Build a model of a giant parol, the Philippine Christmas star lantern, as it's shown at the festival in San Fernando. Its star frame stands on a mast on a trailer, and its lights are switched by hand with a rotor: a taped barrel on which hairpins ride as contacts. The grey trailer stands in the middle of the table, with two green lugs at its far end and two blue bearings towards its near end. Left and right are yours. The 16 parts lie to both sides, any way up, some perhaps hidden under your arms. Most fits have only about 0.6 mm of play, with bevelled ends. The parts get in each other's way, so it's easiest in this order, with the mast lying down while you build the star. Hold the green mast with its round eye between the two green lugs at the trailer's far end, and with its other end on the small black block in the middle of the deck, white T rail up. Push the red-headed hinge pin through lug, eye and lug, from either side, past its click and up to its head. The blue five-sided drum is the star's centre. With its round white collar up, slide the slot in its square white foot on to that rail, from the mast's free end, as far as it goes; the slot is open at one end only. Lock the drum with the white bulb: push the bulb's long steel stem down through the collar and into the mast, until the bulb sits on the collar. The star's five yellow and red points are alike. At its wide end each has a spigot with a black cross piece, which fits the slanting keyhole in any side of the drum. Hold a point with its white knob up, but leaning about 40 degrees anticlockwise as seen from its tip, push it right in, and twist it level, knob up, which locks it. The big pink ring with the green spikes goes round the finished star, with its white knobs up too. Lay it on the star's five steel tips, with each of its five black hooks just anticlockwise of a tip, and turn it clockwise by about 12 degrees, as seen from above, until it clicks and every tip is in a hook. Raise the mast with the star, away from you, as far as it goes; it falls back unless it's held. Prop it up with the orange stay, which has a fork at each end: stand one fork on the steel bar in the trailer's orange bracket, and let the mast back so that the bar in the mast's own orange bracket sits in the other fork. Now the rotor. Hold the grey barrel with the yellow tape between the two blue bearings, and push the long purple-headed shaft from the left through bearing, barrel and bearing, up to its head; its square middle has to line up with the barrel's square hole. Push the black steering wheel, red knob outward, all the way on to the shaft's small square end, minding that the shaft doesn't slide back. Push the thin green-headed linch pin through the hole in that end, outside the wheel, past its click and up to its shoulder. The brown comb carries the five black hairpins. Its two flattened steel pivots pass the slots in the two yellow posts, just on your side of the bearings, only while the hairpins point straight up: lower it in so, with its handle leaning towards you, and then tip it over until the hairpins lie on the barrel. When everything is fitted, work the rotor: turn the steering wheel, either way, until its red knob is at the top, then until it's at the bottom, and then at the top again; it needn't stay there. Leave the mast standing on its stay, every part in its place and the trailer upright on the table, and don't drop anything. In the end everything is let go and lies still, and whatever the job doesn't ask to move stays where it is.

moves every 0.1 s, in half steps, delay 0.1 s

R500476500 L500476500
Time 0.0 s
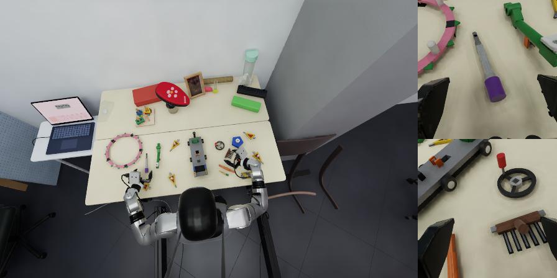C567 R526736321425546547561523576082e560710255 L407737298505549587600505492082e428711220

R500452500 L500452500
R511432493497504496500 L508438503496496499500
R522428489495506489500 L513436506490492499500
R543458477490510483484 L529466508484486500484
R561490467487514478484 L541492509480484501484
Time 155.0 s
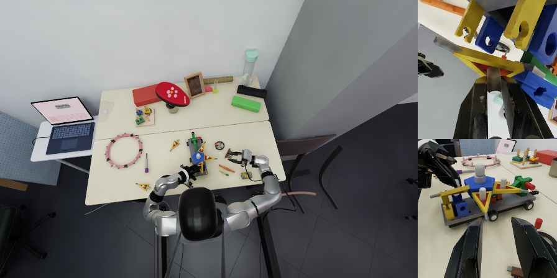C567 R524717314402514518518500598027e567688266 L487725303568549555427544552012e431714246

L497498506
L495498505
L497498506
L497498506
L497498506
L497498506
L497498506
L499498504496500516490
L502498500492500531490
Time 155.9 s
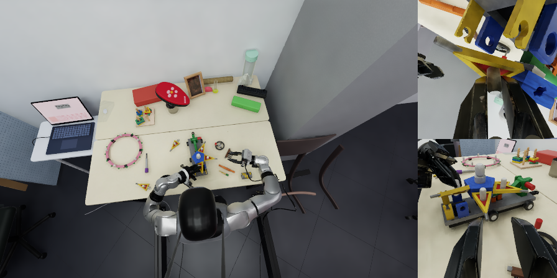C567 R524717314403514518518500598027e567688266 L487725303568550554426542553012e431714248

L502498500489500541490
L504498501487498541490
L504500501487498541490
L504502499487498541490
L506500499485496540490
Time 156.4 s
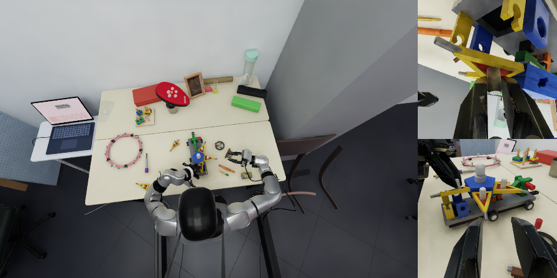C567 R524717314403514518518500598027e567688266 L488725303546574549416518551012e434706263

L506502499485496542490
L504504501485496542490
L502504500487496543490e531432554
L500502500491498527490e518448535
L500502500495498511490
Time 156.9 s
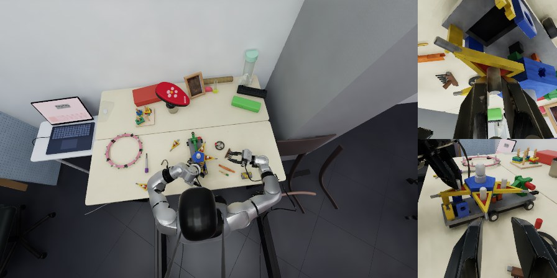C567 R524717314403514518518500598027e567688266 L489725303521588543413496550012e439696274

hold
hold
hold
hold
hold
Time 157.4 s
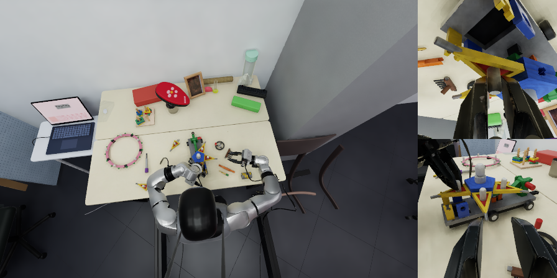C567 R524717314403514518518500598027e567688266 L489725303518589542413495549012e440693276

L502498500500500498514
L502498500500500500508
L500498500500500500505
hold
hold
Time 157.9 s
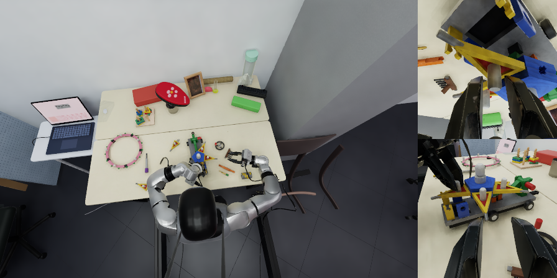C567 R524717314403514518518500598027e567688266 L489725303519589542413495549020e440693276

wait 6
R502502502 L497484494
R505502505498502500500 L494470485
R503502504 L488462480497496494500
L484464480491490489500e467456492
L479476487484482482500e458458483
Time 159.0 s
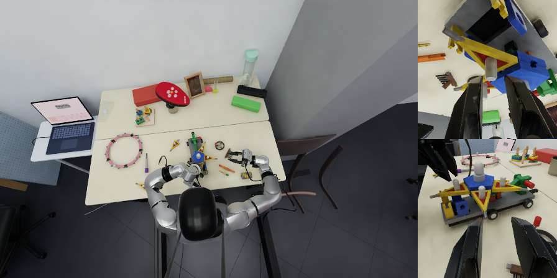C567 R524718314403514518518500598027e567688266 L487720301519589541412497548020e437690275

L479492489479476475500
L477506489473474470500
L473502493477474471500
L470500496479472471500e461486461
L470500498479472471500e461484459
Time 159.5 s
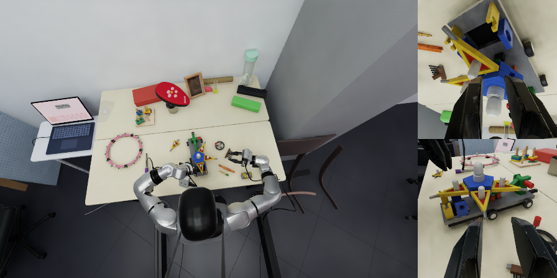C567 R524718314403514518519501598027e567688266 L480719299528590533406518529020e428686269

L468504496477470471500
L469508494475472471500
L464506495477470471500
L464504495480472469500
L462504495480472469505
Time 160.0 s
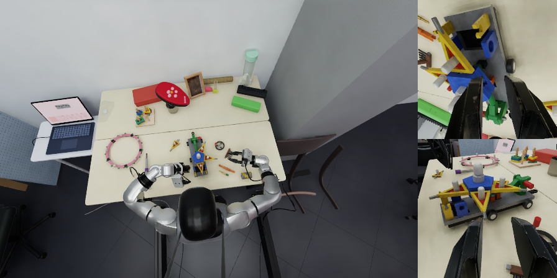C567 R524718314403514518519500598027e567688266 L471720298539589525408540502020e420684259

L460502495481472471505
L460504495481470471507
L459504493481470471505
L459504493482470469506
L457504493482470469500
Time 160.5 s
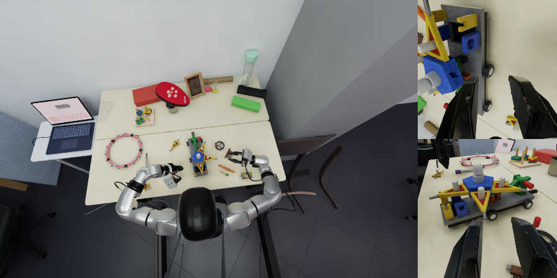C567 R524718314403514518519500598027e567688266 L461723296551583523421555475029e416682249

L457504493484468470506
L455504490484468470500
L455504490483468472505
L455504490483468472500
L453506488481466471505
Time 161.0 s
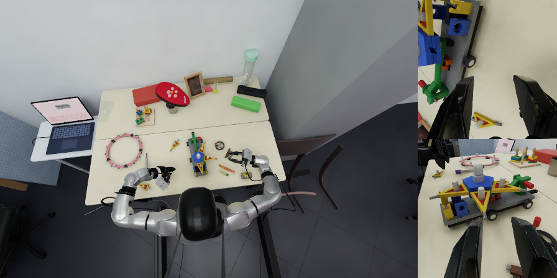C567 R524718314403514518519500598027e567688266 L451725294561575525442564450037e415681243

L452508484481466471500
L452508484481466471505
L452508484483464474500
L452506484483464474500
L452508482483464474500
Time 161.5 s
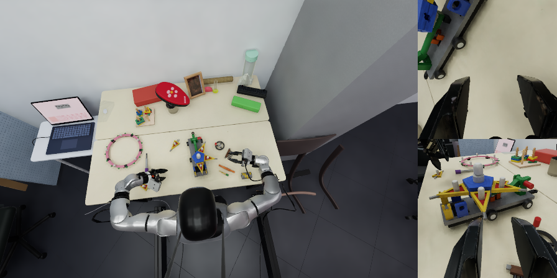C567 R524718314403514518519500598027e567688266 L441727290568566532470565430044e414681239

L452508482483462474500
L452510480481462475500
L454510478483462478500
L454510478483462478500
L455512476483462478500
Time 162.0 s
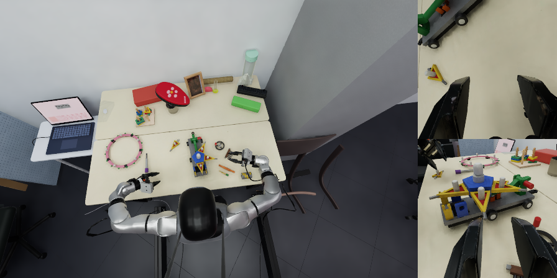C567 R524718314403514518519500598027e567688266 L432729286570558542503557418044e414682237

L452508478483460478500
L455510476482460480500
L455512476482460480500
L455512474482460482500e501506474
L453512476482458482500
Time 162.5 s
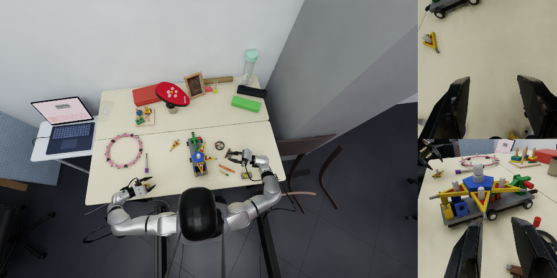C567 R524718314403514518519500598027e567688266 L424732281566552554534543416044e414684233

L454510478484460482500
L457504487488460482500
L456510478486460482500
L457512474484460482500
L457514474484458482500
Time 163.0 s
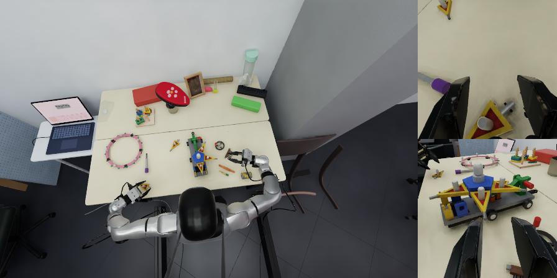C567 R524718314403514518519500598027e567688266 L416733277557549566563527427044e415684229

L461516473482460482500
L472512478487472488500
L474512481487476490500
L474512481487478490500
L474514479487478490500
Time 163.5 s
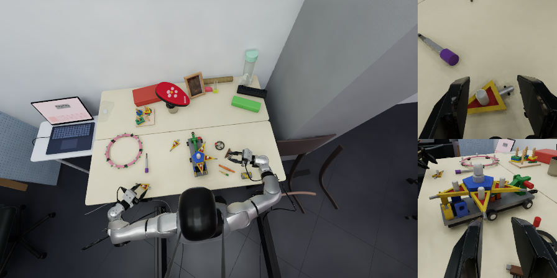C567 R524718314403514518519500598027e567688266 L411735275546547575581513442044e415684226

L478512479489484495500
L480512481489482493500
L480514481489480491500
L478514481489478489500
L480512481489482491500
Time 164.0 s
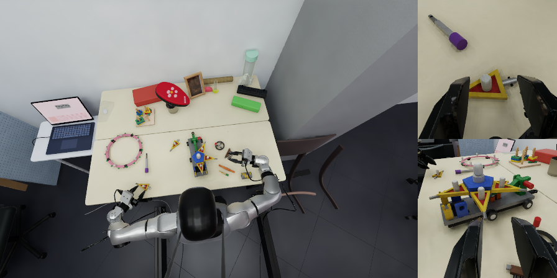C567 R524718314403514518519500598027e567688266 L408736273540547579588503453044e415684225

L486512484491488495500
L492510485492494499500
L492508487494498503500
L494508485494498503500
L492508485494498503500
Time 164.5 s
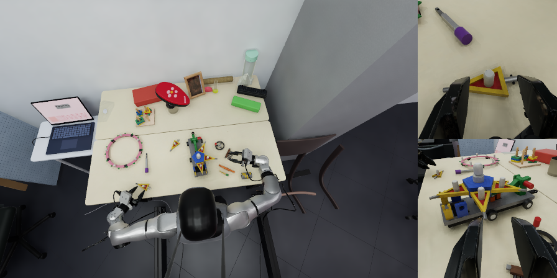C567 R524718314403514518519500598027e567688266 L406737273537547580591498458044e415684225

L493506489
L495502493
L497502496
hold
hold
